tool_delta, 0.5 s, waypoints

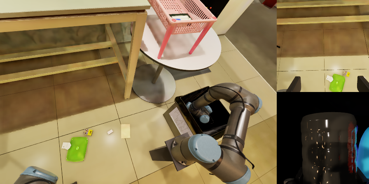R 644 1253 369, -55 83 -12, 65 52 56, 75. L -523 341 109, -17 88 45, 94 1 33, 88. Camera 1394, 13 87 47, 99 -15 0

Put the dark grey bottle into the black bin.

R499504505500500500470 L500500500500500500501
